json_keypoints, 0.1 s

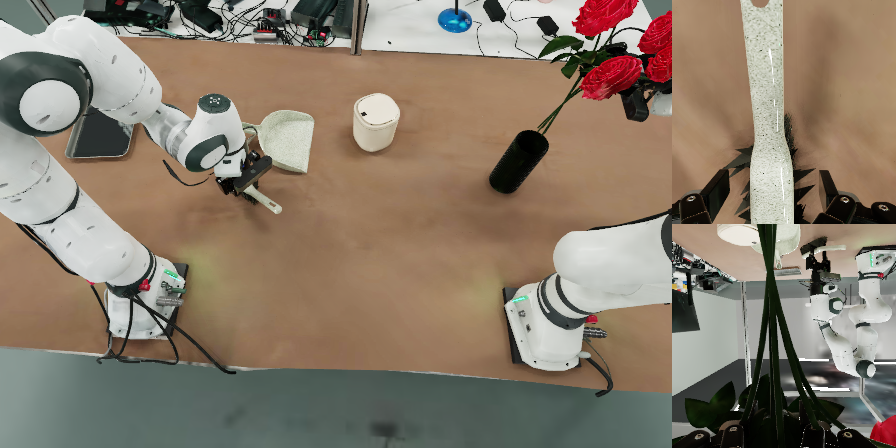R 420 -485 459, 7 100 -4, -100 7 0, 37. L 313 319 48, -1 0 -100, -78 63 1, 72. Camera -289 14 1030, 45 2 -89, 7 -100 1
{"right": {"points": [411.4, -604.5, 463.3, 448.1, -486.8, 458.9, 390.9, -482.9, 458.8]}, "left": {"points": [314.8, 318.9, 168.5, 277.4, 347.8, 48.9, 349.2, 290.0, 48.0]}}

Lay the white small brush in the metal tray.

{"right": {"points": [415.7, -602.7, 457.6, 437.0, -484.2, 458.6, 417.0, -482.3, 458.6]}, "left": {"points": [316.2, 319.0, 169.4, 281.2, 346.1, 49.5, 349.5, 291.0, 49.3]}}
